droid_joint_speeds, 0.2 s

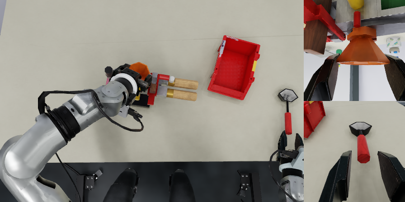R joints 25 -62 -10 6 69 -10 8, 270 -391 62, 96 -14 -25, -14 -99 -1, 33. L joints -131 53 -115 0 40 -26 -22, 381 46 184, 66 -26 -71, 37 93 1, 54. Camera 137 -6 823, 26 2 -97, 8 -100 0

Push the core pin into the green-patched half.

[0.00, 0.00, 0.00, 0.00, 0.00, 0.00, 0.00, 0.59, -0.02, 0.06, -0.01, -0.06, 0.07, -0.02, 0.09, 0.47]
